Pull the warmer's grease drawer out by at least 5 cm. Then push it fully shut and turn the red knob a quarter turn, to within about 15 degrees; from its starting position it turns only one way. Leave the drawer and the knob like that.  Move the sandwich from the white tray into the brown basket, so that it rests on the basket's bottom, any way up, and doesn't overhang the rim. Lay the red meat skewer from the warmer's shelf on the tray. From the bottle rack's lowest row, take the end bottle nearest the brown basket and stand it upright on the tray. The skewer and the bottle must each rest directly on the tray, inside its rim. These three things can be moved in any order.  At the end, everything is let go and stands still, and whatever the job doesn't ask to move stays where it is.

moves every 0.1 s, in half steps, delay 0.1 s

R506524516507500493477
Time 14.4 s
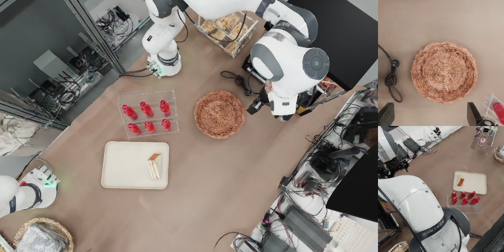C578 R568690320497599510433506426085e490637399

R511550533512500486477
R517570549517502480479
R517580555518502475488
R513578559520502474500
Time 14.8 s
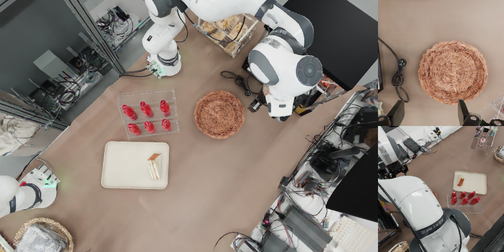C578 R571698324501599516433513427063e489637399

R503554545515502478500
R503552545514502477500
R507554550515502475500
R511564557517502471500
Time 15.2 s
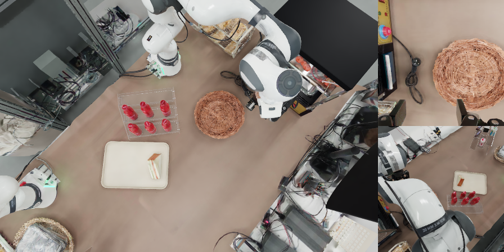C578 R573708331510596525434525430061e486636401

R506550543512502478500
R506552543512502478500
R509554546514504477500
R513564553517504474500
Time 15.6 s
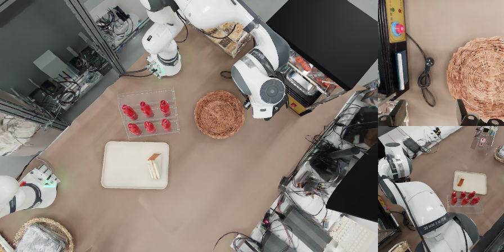C578 R575717338519592534436537432061e484635403

R506548540512504478500
R508552541512504478500
R510554544513504475500
R514562552514504474500
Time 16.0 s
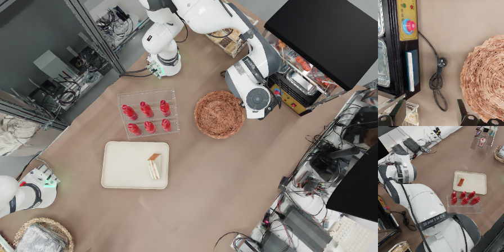C578 R577727344527587541440549437061e483635403

R508546539511504479500
R508550539511504479500
R514552539512504478500
R517564546515504475500
